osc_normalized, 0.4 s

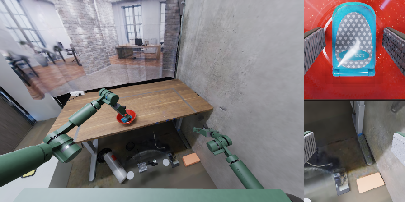R 673 -425 -69, 75 -1 -66, -2 -100 -1, 85. L 708 222 27, 28 -21 -94, -59 -81 0, 69. Base. Camera 110 1 676, 79 0 -61, 0 -100 0

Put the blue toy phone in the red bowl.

[0.000, 0.000, 0.000, 0.000, 0.000, 0.000, -1.00, -0.004, 0.000, 0.061, 0.000, 0.000, 0.000, -0.64, 0.000, 0.000, 0.000]
